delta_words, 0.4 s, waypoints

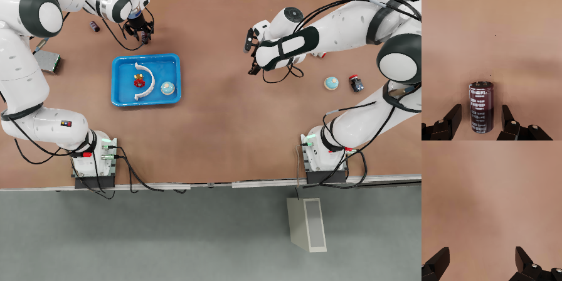R 187 1009 595, -24 97 5, 19 -1 98, 87. L -345 1078 792, 2 100 -3, 100 -1 9, 57. Camera 1104, 0 97 23, 100 0 0

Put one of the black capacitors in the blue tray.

R right 165 up 7 near 28 tipnear 1 ccw 6 tipright 1 open 1 L left 1 down 1 away 7 tipaway 1 tipleft 1 close 41
